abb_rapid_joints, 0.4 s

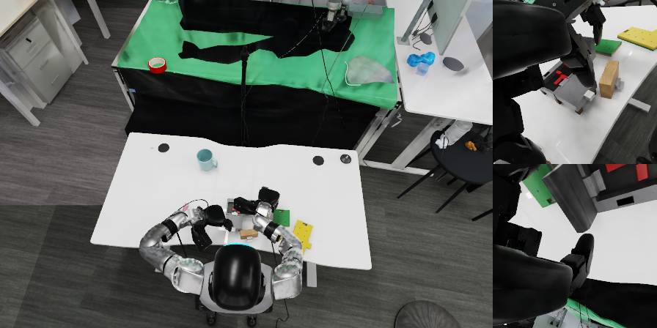R joints -47 -18 61 19 -32 69 9, 359 -81 80, 0 3 -100, 100 -1 0, 90, tips -15 31 131, -16 135 129, -48 45 63. L joints -41 60 -63 3 25 -33 -6, 222 106 106, -13 5 -99, -13 99 6, 90, tips 0 -32 132, -3 -138 131, -40 -46 63. Camera -133 -16 1255, 51 1 -86, 5 -100 2
T_ROB_R: MoveAbsJ [-46.7,-18.4,60.9,19.4,-31.7,69.1,9.0], vmax, fine, tool0;
T_ROB_R: g_MoveTo 89.7;
T_ROB_R: Set_thumb [-15.0,30.9,130.8];
T_ROB_R: Set_index [-16.0,135.2,129.5];
T_ROB_R: Set_middle [-47.7,45.4,62.5];
T_ROB_L: MoveAbsJ [-40.9,59.6,-62.7,2.8,25.0,-33.0,-5.7], vmax, fine, tool0;
T_ROB_L: g_MoveTo 90.1;
T_ROB_L: Set_thumb [0.0,-32.2,131.7];
T_ROB_L: Set_index [-3.2,-138.3,131.3];
T_ROB_L: Set_middle [-40.0,-46.1,63.0];

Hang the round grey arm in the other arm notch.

T_ROB_R: MoveAbsJ [-45.4,-16.4,59.1,24.0,-30.9,65.7,6.0], vmax, fine, tool0;
T_ROB_R: g_MoveTo 91.0;
T_ROB_R: Set_thumb [-14.9,31.2,130.9];
T_ROB_R: Set_index [-15.9,135.0,129.5];
T_ROB_L: g_MoveTo 95.1;
T_ROB_L: Set_thumb [0.1,-32.5,131.8];
T_ROB_L: Set_index [-3.0,-137.6,131.5];
